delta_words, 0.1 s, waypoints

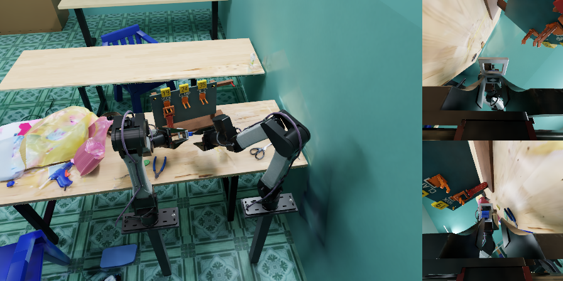R -66 859 845, -59 51 63, 14 83 -54, 40. L -121 852 858, 77 25 59, -12 -84 52, 38. Camera 974, 0 72 70, 100 0 0

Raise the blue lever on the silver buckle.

R left 8 up 15 away 8 tipaway 2 tipleft 2 close 1 L right 4 up 3 near 6 cw 2 tipright 1 close 14
